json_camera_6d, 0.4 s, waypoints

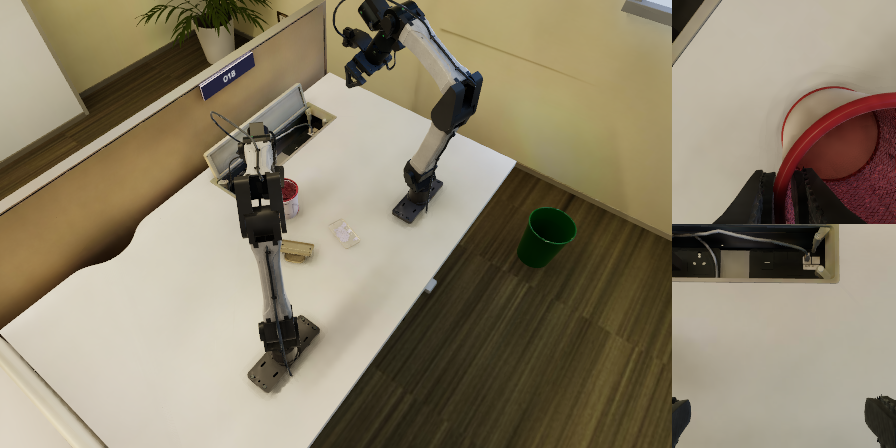R 67 -420 1277, -39 29 87, 61 -63 48, 81. L -197 -97 1321, -2 37 93, 100 -4 4, 7. Camera 1095, 0 -59 -81
{"right": {"position": [0.067, -0.420, 1.277], "rotation": [-0.692, -0.719, -0.063, 0.610, -0.629, 0.482], "gripper": 0.081}, "left": {"position": [-0.197, -0.097, 1.321], "rotation": [-0.056, -0.927, 0.371, 0.998, -0.044, 0.041], "gripper": 0.007}}

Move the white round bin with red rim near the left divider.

{"right": {"position": [0.067, -0.420, 1.277], "rotation": [-0.692, -0.719, -0.063, 0.610, -0.629, 0.482], "gripper": 0.081}, "left": {"position": [-0.215, -0.093, 1.284], "rotation": [-0.129, -0.921, 0.368, 0.991, -0.105, 0.084], "gripper": 0.000}}
